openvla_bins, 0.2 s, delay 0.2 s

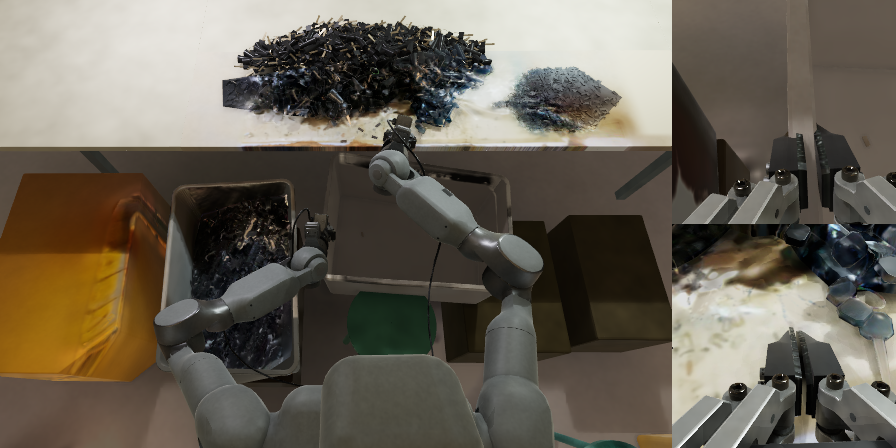R 206 -284 1259, 28 -49 83, 95 29 -15, 5. L -35 -4 1386, 12 -36 93, 99 5 -11, 5. Camera 1046, -1 -40 -91

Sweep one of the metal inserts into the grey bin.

122 144 121 128 128 128 14 128 128 128 128 128 128 0
